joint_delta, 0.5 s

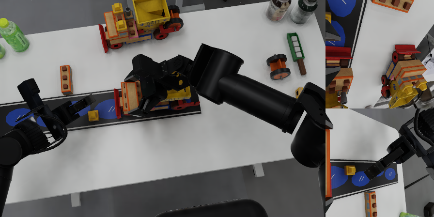R joints -59 -19 78 -69 -41 21 44, 491 97 158, -4 81 -59, 100 -2 -9, 95. L joints -19 47 -27 -84 100 43 8, 516 221 117, 54 -59 -61, 0 -72 69, 40. Camera 140 51 1113, 30 -5 -95, -16 -99 0

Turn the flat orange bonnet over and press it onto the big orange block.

R445596546597556561491459 L408469435541358493586501
